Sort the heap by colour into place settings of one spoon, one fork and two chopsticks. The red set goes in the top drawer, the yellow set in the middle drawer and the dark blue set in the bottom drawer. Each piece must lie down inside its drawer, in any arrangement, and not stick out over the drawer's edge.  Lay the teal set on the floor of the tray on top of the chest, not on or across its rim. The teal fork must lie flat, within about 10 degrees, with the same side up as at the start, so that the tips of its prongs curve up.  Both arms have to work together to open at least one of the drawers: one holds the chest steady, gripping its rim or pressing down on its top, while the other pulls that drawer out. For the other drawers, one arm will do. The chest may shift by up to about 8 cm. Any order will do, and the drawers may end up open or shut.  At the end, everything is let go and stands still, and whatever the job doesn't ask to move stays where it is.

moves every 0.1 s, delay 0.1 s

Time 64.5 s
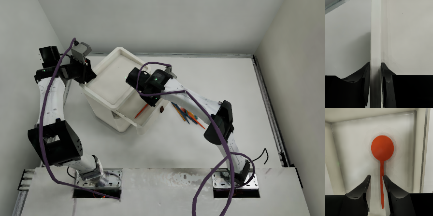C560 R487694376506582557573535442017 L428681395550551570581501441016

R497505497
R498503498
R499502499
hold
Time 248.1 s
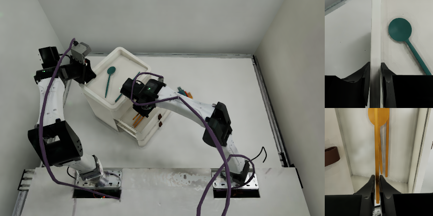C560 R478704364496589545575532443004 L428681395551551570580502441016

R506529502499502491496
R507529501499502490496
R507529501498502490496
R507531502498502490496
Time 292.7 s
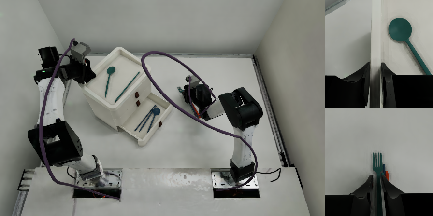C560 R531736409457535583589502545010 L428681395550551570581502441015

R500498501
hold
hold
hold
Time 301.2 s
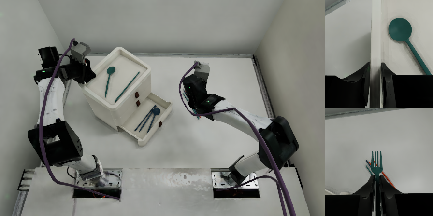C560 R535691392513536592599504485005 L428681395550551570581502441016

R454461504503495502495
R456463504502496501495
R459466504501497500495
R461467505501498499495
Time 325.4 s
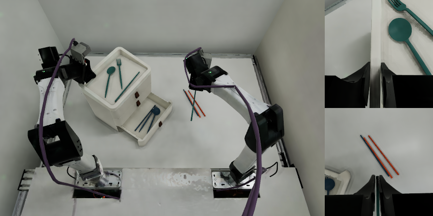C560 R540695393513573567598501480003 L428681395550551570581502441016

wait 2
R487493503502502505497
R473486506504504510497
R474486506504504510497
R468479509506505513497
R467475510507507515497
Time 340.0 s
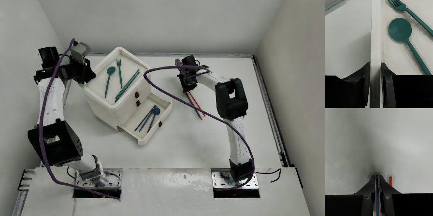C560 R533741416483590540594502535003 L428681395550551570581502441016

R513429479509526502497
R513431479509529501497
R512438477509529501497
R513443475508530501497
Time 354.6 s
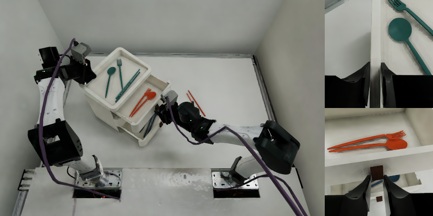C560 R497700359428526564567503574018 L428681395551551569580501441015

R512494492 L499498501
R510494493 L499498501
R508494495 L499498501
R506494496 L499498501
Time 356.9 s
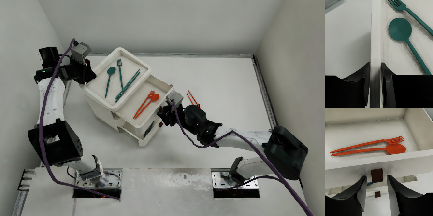C560 R500697357427521565566502575032 L428681395551551569580501441015

R501513499496500497500
R501515499495500496500
R501515498495500496500
R511513492495500496500
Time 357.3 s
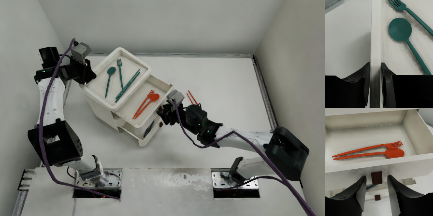C560 R500695357426519565566502575033 L428681395551551569580501441015

R522511486496500496500
R526512491493503495500
R527514496490506495500
R522524512484510492500
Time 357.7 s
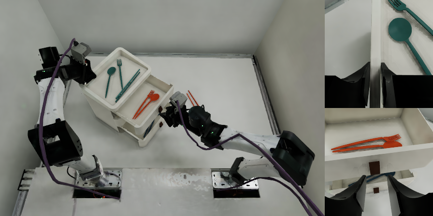C560 R504695355427521565567502574033 L428681395551551569580501441015

R520536522479512488500
R523534528478513487500
R527532529479513487500
R526528520482510489500
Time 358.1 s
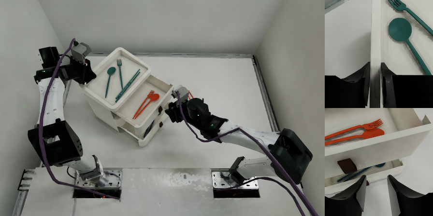C560 R510702363438538569576506565033 L428681395551551569580501441015

R529527517484509489500
R531526516485508489500
R535525519485508489500
R526519513489506492500
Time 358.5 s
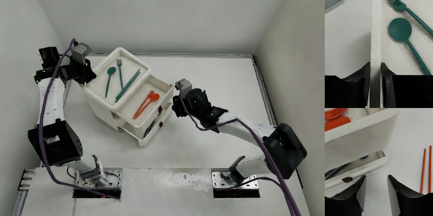C560 R519708371450553569583506555033 L428681395551551570581501441015

R525520513489505491500
R525521513489504490500
R529522520489505489500
R525518516491505491500
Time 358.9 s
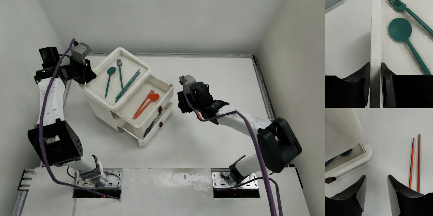C560 R526713378460563567588505548033 L428681395551551570581501441015

R523521517491504492480
R519523520491503493480
R519526527490503492485
R517523522492502494500
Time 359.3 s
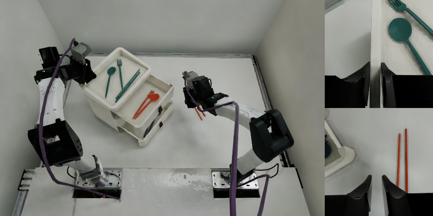C560 R533719385469570564591503542014 L428681395551551570581501441015

R514523522492501495500
R509522521493500496500
R505522525494500497500
R504522521494499497500
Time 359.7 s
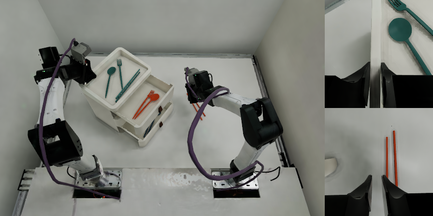C560 R537725395474575560593501538014 L428681395551551570581501441015

R505517513494500498500
R504513511495499498500
R502510509496499499500
R502510508496499499500
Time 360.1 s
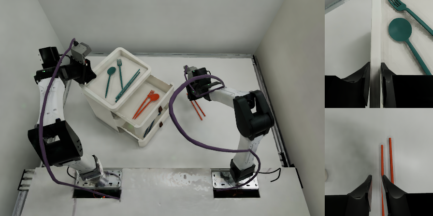C560 R538730400476578558593501537014 L428681395551551570581501441015

R503512505496499499500
R503511504496499499500
R503510504496499499500
R502509505497499499500
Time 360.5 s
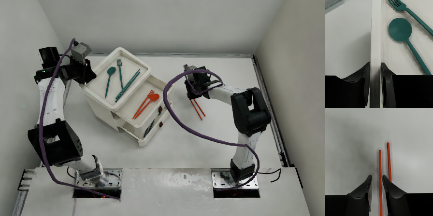C560 R538733403476579557593502537014 L428681395551551570581501441015

R502508505497499499500
R502508502497499498500
R502506500497499499500
R502504499497499499500
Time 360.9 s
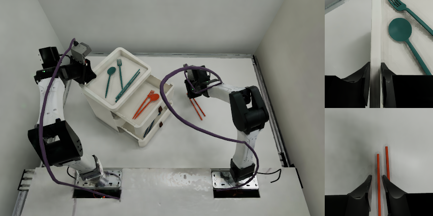C560 R538734405476579556593502537014 L428681395551551570581501441015

R502504498497499499500
R502504498497499499500
R502504497497499499500
R502505497497499499500
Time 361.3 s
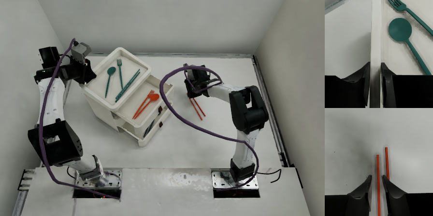C560 R538734405476579556593502537014 L428681395551551570580501441015

R501503497
R500502498
hold
hold
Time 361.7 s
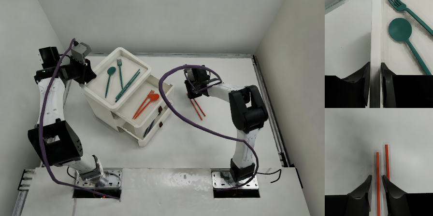C560 R539735405477581554593502537014 L428681395551551570580501441015

hold
R501506500499500499500
R502514499497500498500
R503518498496500498500
R503519496495500498500
R503516495496500498500
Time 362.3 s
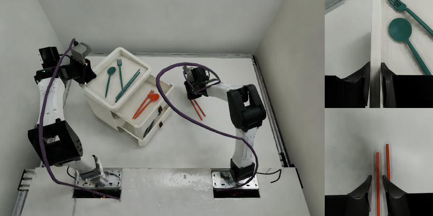C560 R539739404478583551593502538014 L428681395551551570580501441015

R503513496497500498500
R502509498
R502505499
R502504499
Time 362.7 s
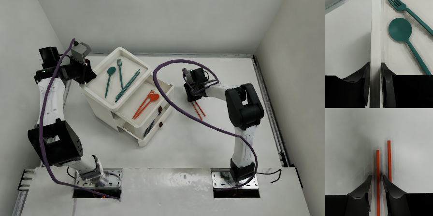C560 R540742403478585549593502538014 L428681395551551570580501441015

R501504499
R502504499499501500486
R502504499499501500486
R501504499499501500493
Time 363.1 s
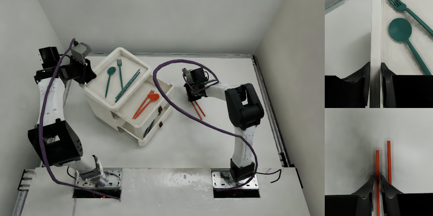C560 R540742403479585549592502538005 L428681395551551570580501441015

R501504499
R501504499
R501504499
R501496500500501500497
R500488501501500500497
R501475500501501500497
R501463500501502500497
R505447497501508500497
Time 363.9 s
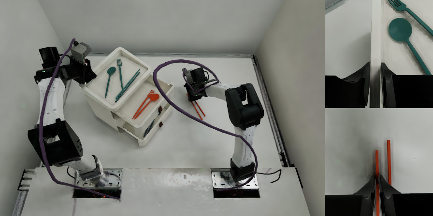C560 R540742403479585548593502538004 L428681395551551570580501441015

R508433495503514501497
R512421492504521501497
R515416490505525501497
R517419488504528500497
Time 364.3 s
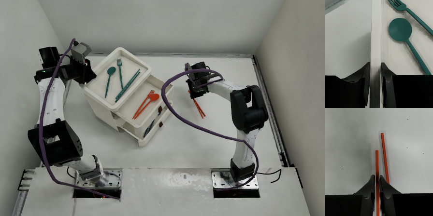C560 R541730402484586548596502528004 L428681395551551570580501441015

R520425484503529500497
R523430480501530499497
R523431477501530499497
R521437478501527498497
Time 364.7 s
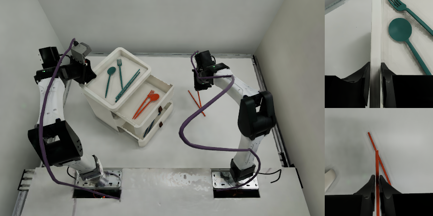C560 R545711402496586551600503503004 L428681395551551570580501441015

R519442478502524498497
R514458481501517498497
R510471483501511498497
R506479486502506498497
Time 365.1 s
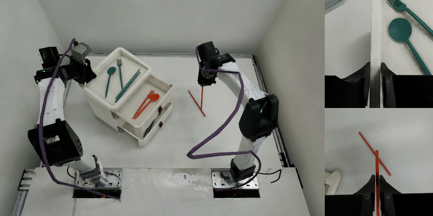C560 R549700400507586550599502483004 L428681395551551570580501441015

R504481489503504498497
R503480492505502499497
R502480494505502499497
R502481495505501499497
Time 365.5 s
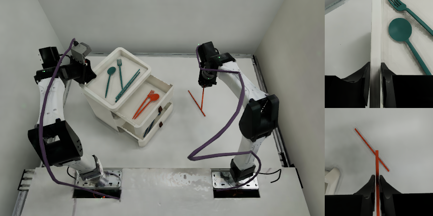C560 R550699398510587548598500480004 L428681395551551570580501441015

R502486497504501499497
R501493499
hold
R500504501
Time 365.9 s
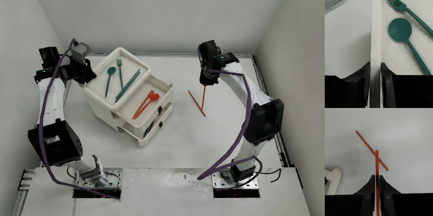C560 R551694397511584552598501479004 L428681395551551570580501441015

R499504501
R499503501
R499503501
R499503501
R499503501
R499503501
R499503501
R499503501
R487493498500500502497
R475484496501501503497
R458471492502503504497
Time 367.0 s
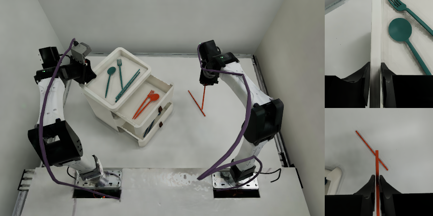C560 R549693397510584553598501479004 L428681395551551570580501441015

R450462488503504505497
R453467485502506505497
R462476484500508505497
R470486484499509503497
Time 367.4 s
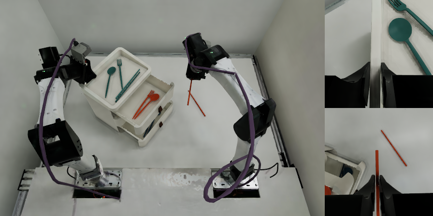C560 R531681395503581558598510481004 L428681395551551570580501441015

R470492485499509504497
R467495486501508505497
R464496486502507506497
R462497488503507507497
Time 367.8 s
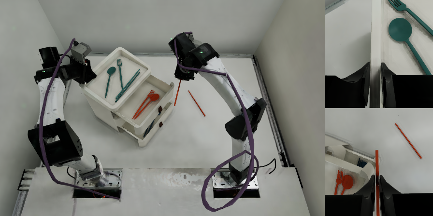C560 R519677391501581559596516477004 L428681395551551570580501441015

R461499490504508508497
R461501491505508508497
R460502492506508509497
R458500495507508510497
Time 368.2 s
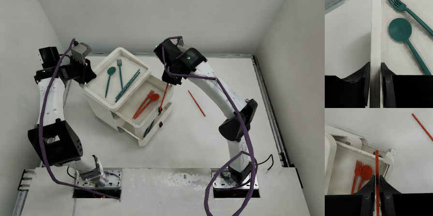C560 R506676386497579561594523474004 L428681395551551570580501441015

R456498498508508511497
R459508503506508509497
R464518505505507505497
R476518507503506503497
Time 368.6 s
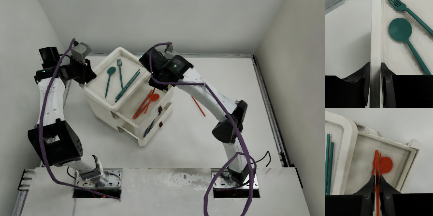C560 R493678382493576564591532472004 L428681395551551570580501441015

R486522509501505500497
R492520510501504498497
R496519510500503497497
R497517509500503497497
